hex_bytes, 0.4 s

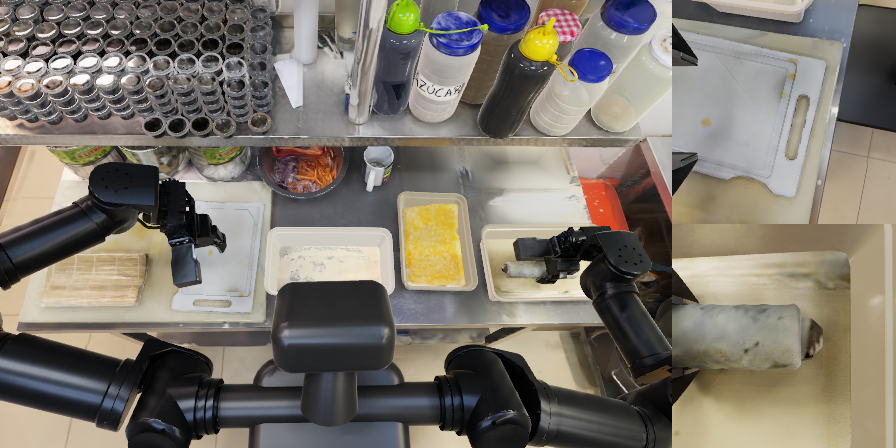R 543 1023 339, -1 100 -1, 0 1 100, 40. L -280 894 342, 0 100 0, -98 0 -19, 66. Camera 1067, 2 91 41, 100 -2 0

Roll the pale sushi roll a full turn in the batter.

7F895D8B87FA8017E57878008008008008008005FA
